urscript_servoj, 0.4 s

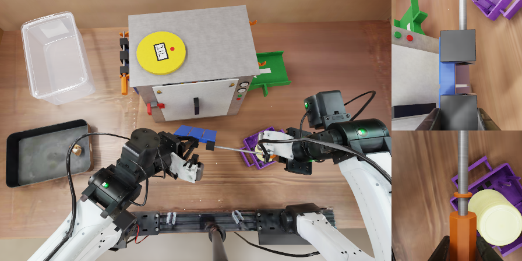R joints 6 65 61 -81 -16 -74, 175 -185 184, 5 28 -96, 98 -18 0, 15. L joints -37 50 34 -22 16 74, 211 47 191, 47 -67 -58, -69 14 -71, 24. Camera 64 30 783, 30 0 -96, -2 -100 -1
servoj([0.1067, 1.1381, 1.0686, -1.4079, -0.2826, -1.2862]) # right
rq_move(213) # right
servoj([-0.6472, 0.8727, 0.5971, -0.3838, 0.2745, 1.2848]) # left
rq_move(190) # left

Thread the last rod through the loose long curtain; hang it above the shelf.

servoj([0.1895, 1.1420, 1.0705, -1.3795, -0.2751, -1.2046]) # right
rq_move(255) # right
servoj([-0.7391, 0.9027, 0.6080, -0.3505, 0.1920, 1.2180]) # left
rq_move(255) # left
